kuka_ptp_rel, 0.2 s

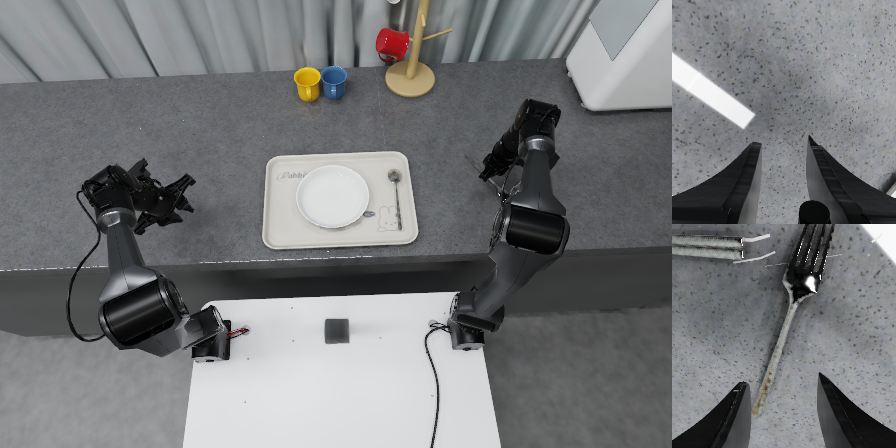R joints -17 93 -82 5 72 118, 339 -404 76, 19 -5 -98, -67 73 -16, 35. L joints 23 75 -60 -16 68 -12, 254 344 82, 25 -17 -95, 60 -75 29, 29. Camera -188 -5 840, 46 0 -89, -5 -100 -2

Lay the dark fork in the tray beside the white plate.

R: PTP_REL {A1 0.01, A2 0.21, A3 -0.33, A4 -0.05, A5 0.44, A6 -0.02}
R: GRIP(35.3)
L: GRIP(29.7)
